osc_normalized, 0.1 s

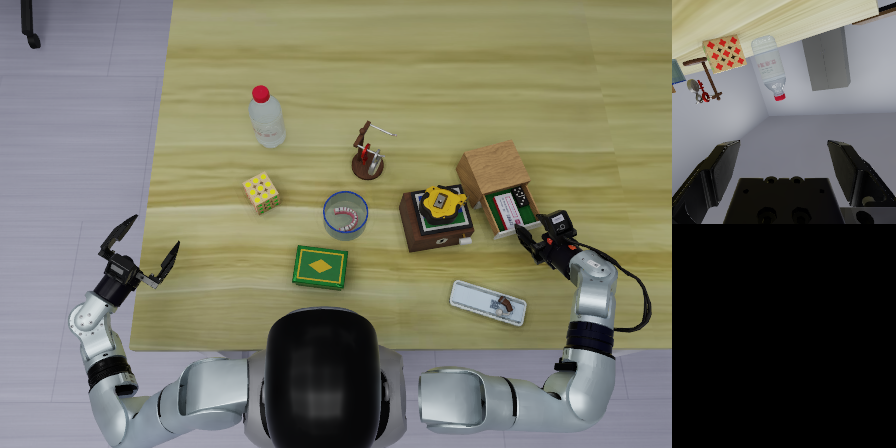R 310 -336 106, 76 31 -56, -42 91 -7, 41. L 254 313 125, 89 -46 0, 45 86 26, 79. Camera -32 7 975, 35 0 -94, 4 -100 2

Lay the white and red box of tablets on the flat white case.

[0.009, 0.018, 0.029, -0.018, 0.065, 0.034, -0.03, 0.000, 0.000, 0.000, 0.000, 0.000, 0.000, -1.00]
